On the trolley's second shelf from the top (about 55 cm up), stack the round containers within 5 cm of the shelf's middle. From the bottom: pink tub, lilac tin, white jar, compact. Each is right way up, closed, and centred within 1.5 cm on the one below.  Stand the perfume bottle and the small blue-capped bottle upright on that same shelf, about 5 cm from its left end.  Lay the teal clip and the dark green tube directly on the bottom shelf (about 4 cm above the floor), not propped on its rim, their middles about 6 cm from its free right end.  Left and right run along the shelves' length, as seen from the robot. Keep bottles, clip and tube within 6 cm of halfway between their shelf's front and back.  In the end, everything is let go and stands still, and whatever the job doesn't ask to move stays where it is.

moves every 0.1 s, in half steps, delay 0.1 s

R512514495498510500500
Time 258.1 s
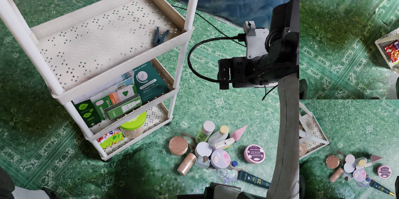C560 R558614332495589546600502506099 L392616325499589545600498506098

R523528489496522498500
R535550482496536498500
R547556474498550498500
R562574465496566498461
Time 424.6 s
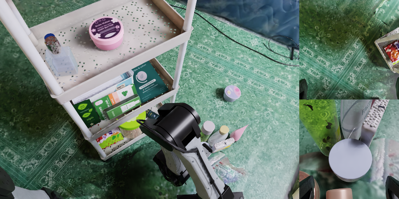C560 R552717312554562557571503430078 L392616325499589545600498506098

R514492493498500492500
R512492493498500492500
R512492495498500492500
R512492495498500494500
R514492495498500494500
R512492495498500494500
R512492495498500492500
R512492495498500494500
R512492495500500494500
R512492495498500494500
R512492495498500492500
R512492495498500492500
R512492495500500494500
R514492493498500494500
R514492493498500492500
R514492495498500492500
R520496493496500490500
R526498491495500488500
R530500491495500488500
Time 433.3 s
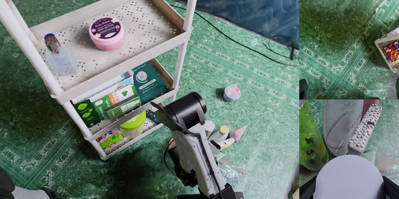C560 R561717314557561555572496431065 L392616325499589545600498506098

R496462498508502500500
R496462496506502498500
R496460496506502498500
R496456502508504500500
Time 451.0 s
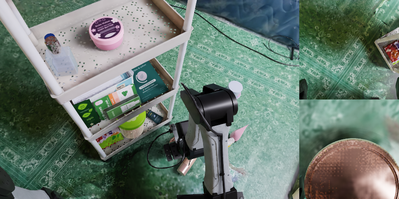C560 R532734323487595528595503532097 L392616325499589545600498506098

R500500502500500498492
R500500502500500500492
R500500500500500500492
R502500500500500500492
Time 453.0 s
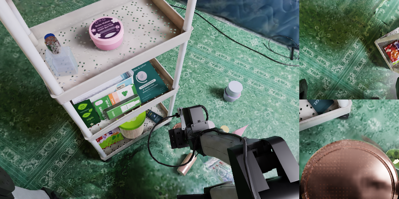C560 R533696326486591539598507519083 L392616325499589545600498506098

R585404600512532505500
R603440603500532500500
R619474608492530496500
R629492606488528491500
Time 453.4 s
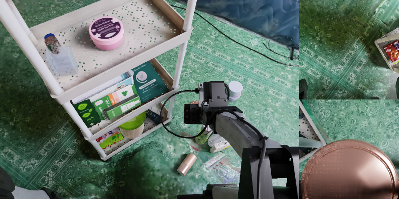C560 R548683342494589544600508498083 L392616325499589545600498506098

R631502607488524491500
R631506607490522492500
R631514603492520492500
R633518599492520492500
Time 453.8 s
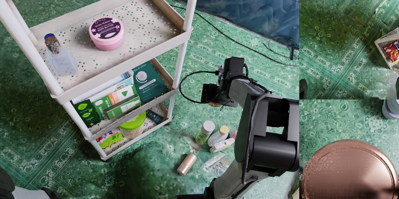C560 R568686359501593537598506482083 L392616325499589545600498506098

R633524597494522494500
R634530595496522494500
R624536586496522496500
R614540576496522496500
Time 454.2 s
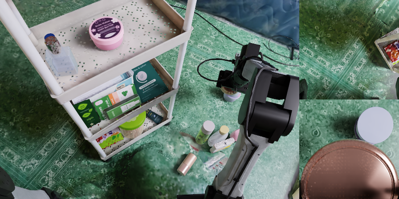C560 R588693376506595532595504470083 L392616325499589545600498506098

R593544559500518496500
R576546546502514494500
R545550512498510498500
R524554493496506500500
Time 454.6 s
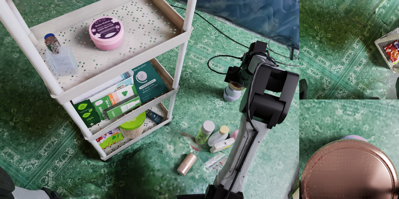C560 R600703386509595529593503463083 L392616325499589545600498506098

R517532489
R515516489
R504496498500500500500
R496484510504498500500
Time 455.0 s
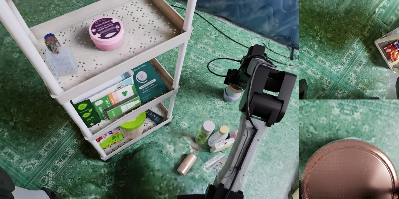C560 R601707386509595529593503462083 L392616325499589545600498506098

R498484510
R502484508
R504484506
R504484506
R504484506
R504484506
R504484506
R504484506
R504484506
R504484506
R504484506
R504486506
R504486506
R504486506
R504486506
R504486506
R502486506
R502486508
R504486506
R504486506
R504486506
R504486506
R504486506
R502486506
R502486506
R502488506
R502488506
R506492506
R510498506
R510504506502498498500
R508512506
R510520504
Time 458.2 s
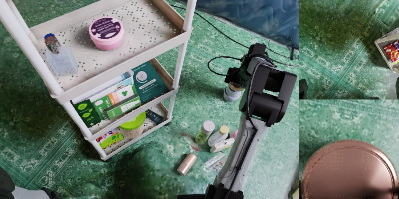C560 R602706387510595530593503462083 L392616325499589545600498506098

R510522504
R506528498
R503538488496498502500
R499544480492498504500
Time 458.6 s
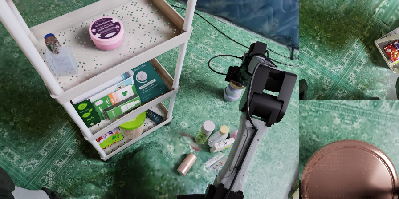C560 R602704389511594533593502463083 L392616325499589545600498506098

R497550474490498504500
R495556472488498505500
R494560468488498505500
R492564464486498505500
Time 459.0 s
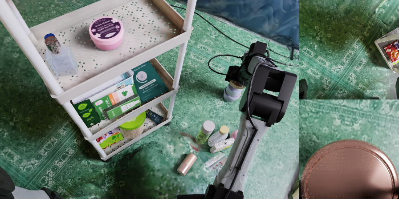C560 R602705389511594533593502463083 L392616325499589545600498506098

R490564461486500507500
R492560464486500507500
R492562462486500507500
R490564459486500507500
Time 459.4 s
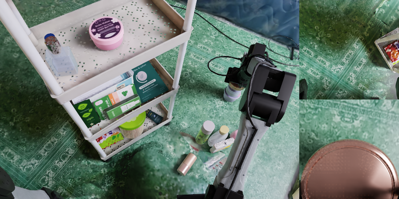C560 R602706389510594532593502463083 L392616325499589545600498506098

R488568457484500507500
R492562462486500507500
R492562462486500507500
R490562459484500507500
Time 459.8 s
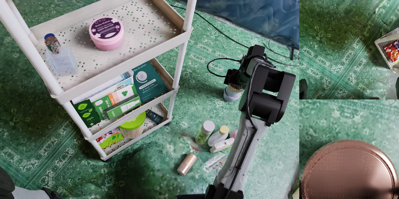C560 R601708387509595530593502463083 L392616325499589545600498506098

R488566457484500507500
R490564457484500507500
R488564455484500507500
R488568453482500509500
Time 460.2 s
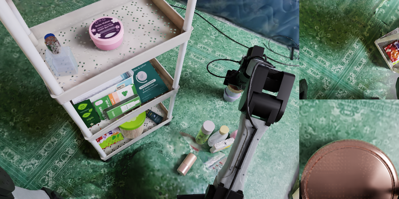C560 R601709387509595529593503463083 L392616325499589545600498506098

R486572451482500509500
R486570451482500509500
R486570451482500509500
R486570451482500509500
R486570451482500509500
R486570451482500509500
R500500500500500500500
R500500500
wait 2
R500504498498500500516
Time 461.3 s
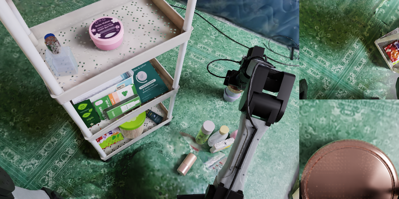C560 R601709387509595529593503463083 L392616325499589545600498506098

R500504498498500500516
R500502498500500500509
hold
hold
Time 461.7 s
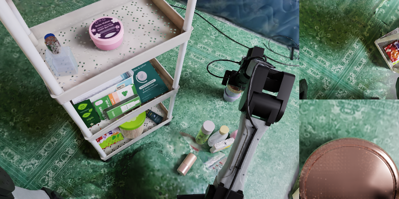C560 R601710386508595529593503463098 L392616325499589545600498506098

hold
R500466496
R496436490504502496500
R499412486506498496500
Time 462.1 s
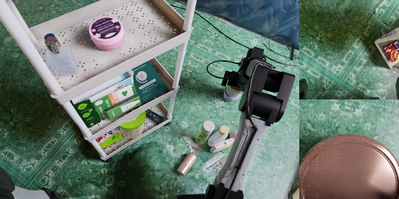C560 R600711385507596527593503463098 L392616325499589545600498506098

R504384490510496496500
R502366502519506487500
R496368504523516479500
R484400503528528469500
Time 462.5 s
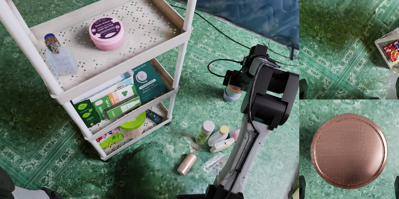C560 R599701380508596527593503463098 L392616325499589545600498506098

R476426507532538464500
R466456502534546458500
R468470496536554454500
R477502485535558450500
